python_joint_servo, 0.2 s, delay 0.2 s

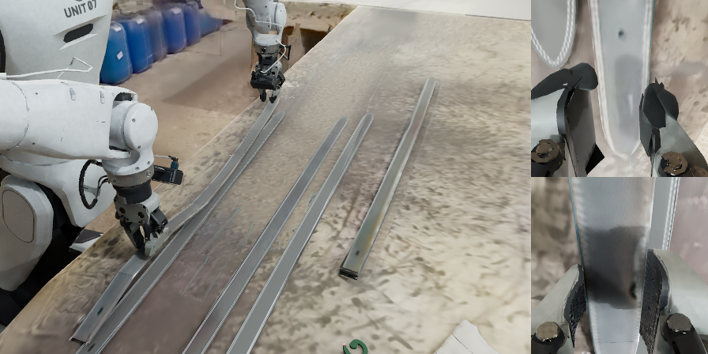R joints 8 -59 -33 -116 -21 -2 64, 290 -107 45, 5 0 -100, 100 6 5, 30. L joints -38 -46 126 -91 42 -3 25, 203 602 45, 4 1 -100, -98 -18 -4, 21. Camera 759 -579 606, -36 75 -55, 90 43 0
right.servo_j([0.147, -1.022, -0.570, -2.021, -0.363, -0.035, 1.115])
right.gripper.move(0.030)
left.servo_j([-0.663, -0.796, 2.198, -1.596, 0.734, -0.054, 0.436])
left.gripper.move(0.021)

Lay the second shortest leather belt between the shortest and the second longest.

right.servo_j([0.251, -0.987, -0.487, -2.042, -0.194, -0.154, 1.191])
right.gripper.move(0.019)
left.servo_j([-0.812, -0.912, 2.331, -1.666, 0.762, -0.118, 0.526])
left.gripper.move(0.018)
